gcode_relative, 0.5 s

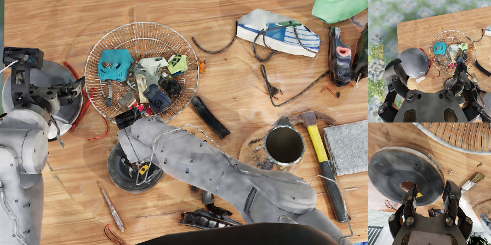R 402 62 35, 6 2 -100, 32 -95 0, 67. L 558 245 285, 80 -13 -58, -16 -99 -1, 120. Camera 190 1 1056, 28 -4 -96, -14 -99 0

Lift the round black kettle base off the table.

T1 G91 G1 X-0.1 Y-0.5 Z24.8 A0.0 B-0.1 C0.1 S40.4
